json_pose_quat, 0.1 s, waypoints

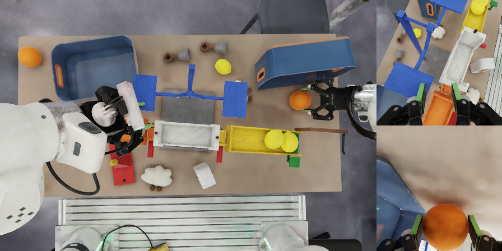R 580 -440 33, 10 67 -73, -98 -8 -20, 66. L 500 85 379, 17 -54 -83, -94 -35 3, 40. Camera 460 -8 931, 3 -2 -100, -1 -100 2
{"right": {"position": [0.580, -0.440, 0.033], "rotation": [0.308, -0.709, 0.604, 0.194], "gripper": 0.066}, "left": {"position": [0.500, 0.085, 0.379], "rotation": [0.182, 0.787, -0.542, 0.233], "gripper": 0.040}}

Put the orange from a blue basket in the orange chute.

{"right": {"rotation": [0.307, -0.709, 0.606, 0.191], "gripper": 0.026}, "left": {"position": [0.552, 0.159, 0.355], "rotation": [0.230, 0.736, -0.590, 0.238]}}
